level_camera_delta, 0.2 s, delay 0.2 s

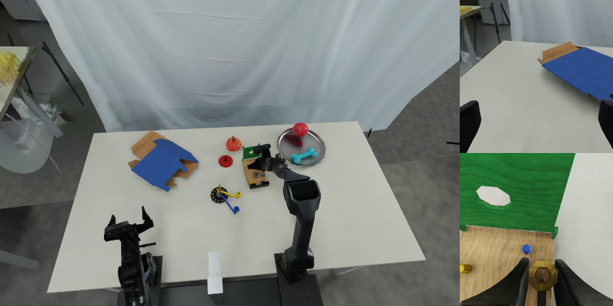R 177 1009 624, -15 82 56, 97 0 26, 20. L -353 884 310, -33 25 91, 94 2 33, 100. Camera 1054, 2 83 56, 100 -3 0

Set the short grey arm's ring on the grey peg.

R501500496500505500496 L500500500500500500500
